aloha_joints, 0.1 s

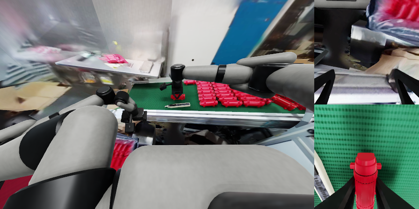R joints -70 24 -72 -93 -13 68 -78, 529 -84 26, 4 -16 -99, 99 -12 6, 29. L joints -4 73 -7 -141 -24 -50 -91, 351 179 -23, 0 -3 -100, -3 100 -3, 89. Torso joints 440. Base. Camera 62 58 428, 69 0 -72, -1 -100 0
[-0.066, 1.270, -0.120, -2.461, -0.418, -0.873, -1.586, 0.99, -1.227, 0.420, -1.260, -1.626, -0.231, 1.189, -1.366, 0.32, 0.440, 0.000, 0.000, 0.000]

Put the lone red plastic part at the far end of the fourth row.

[-0.066, 1.270, -0.120, -2.461, -0.418, -0.873, -1.586, 0.99, -1.230, 0.424, -1.261, -1.634, -0.227, 1.189, -1.364, 0.16, 0.440, 0.000, 0.000, -0.001]
